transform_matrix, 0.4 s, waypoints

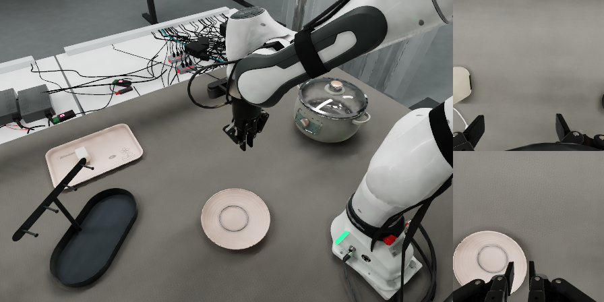R 321 -361 205, -5 -1 -100, 1 -100 1, 22. L 515 540 424, -7 5 -100, 0 -100 -5, 89. Camera -130 -4 779, 58 -37 -72, -55 -84 -1
right matrix: 0.999 0.007 -0.045 0.321 0.006 -1.000 -0.014 -0.361 -0.045 0.013 -0.999 0.205; gripper: 0.022
left matrix: 0.998 0.002 -0.066 0.515 0.005 -0.999 0.049 0.540 -0.066 -0.049 -0.997 0.424; gripper: 0.089

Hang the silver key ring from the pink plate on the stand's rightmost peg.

right matrix: 1.000 -0.006 -0.005 0.244 -0.006 -1.000 -0.005 -0.303 -0.005 0.005 -1.000 0.064; gripper: 0.023
